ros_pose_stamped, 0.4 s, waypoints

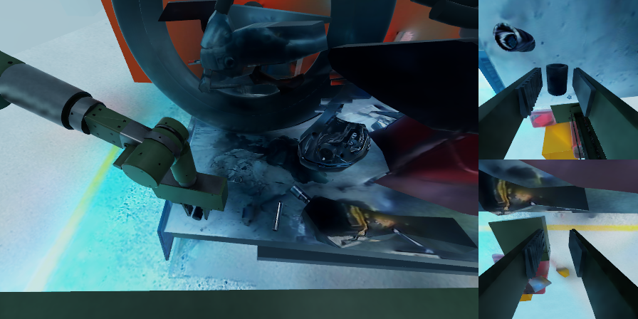R 263 -410 223, 0 0 -100, -10 -99 0, 31. L 392 99 19, 0 0 -100, -22 -97 0, 39. Base. Head 0 52. Camera 141 -2 555, 61 -1 -79, -1 -100 0
right_pose: {position: {x: 0.2629, y: -0.4096, z: 0.2226}, orientation: {x: -0.999, y: 0.050, z: -0.002, w: 0.001}}
right_gripper: {position: 0.0312}
left_pose: {position: {x: 0.3921, y: 0.0987, z: 0.0188}, orientation: {x: 0.994, y: -0.113, z: 0.001, w: 0.002}}
left_gripper: {position: 0.0390}
base: {forward: 0.0000, left: 0.0000, turn_left: 0.000}
head: {pan: 0.000, tilt: 0.907}

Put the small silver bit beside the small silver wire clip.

right_pose: {position: {x: 0.2632, y: -0.4093, z: 0.2224}, orientation: {x: -0.998, y: 0.055, z: -0.002, w: 0.001}}
right_gripper: {position: 0.0298}
left_pose: {position: {x: 0.3908, y: 0.0980, z: 0.0270}, orientation: {x: 0.994, y: -0.114, z: 0.004, w: -0.003}}
left_gripper: {position: 0.0392}
base: {forward: 0.0000, left: 0.0000, turn_left: 0.001}
head: {pan: 0.000, tilt: 0.905}
